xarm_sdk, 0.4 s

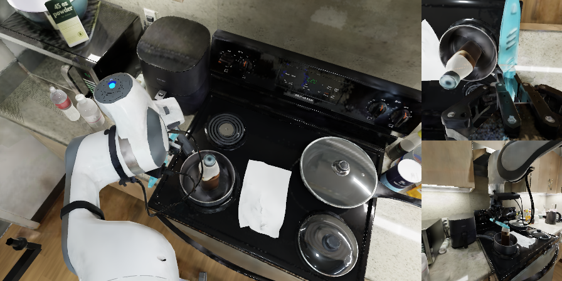R 443 210 275, 15 -9 -99, 12 99 -7, 18. Camera 151 3 979, 45 12 -89, 25 -97 0
arm.set_servo_cartesian([443.1, 210.2, 274.8, -176.0, 9.0, 173.6])
arm.set_gripper_position(177)

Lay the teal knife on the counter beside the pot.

arm.set_servo_cartesian([486.0, 287.7, 239.6, -178.1, 8.7, 187.0])
arm.set_gripper_position(2)
